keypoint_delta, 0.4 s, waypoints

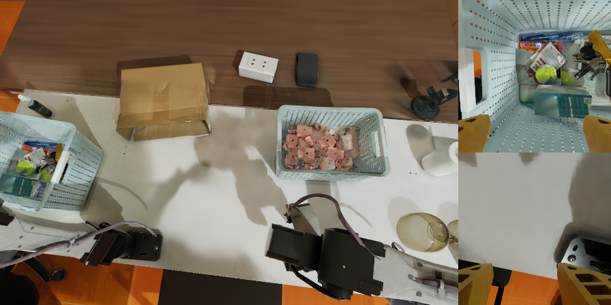R 146 621 -37, 1 100 -1, 98 -1 19, 49. L -634 483 175, -5 95 31, 98 11 -17, 69. Camera 719, -4 95 32, 100 4 0

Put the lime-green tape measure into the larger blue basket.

done
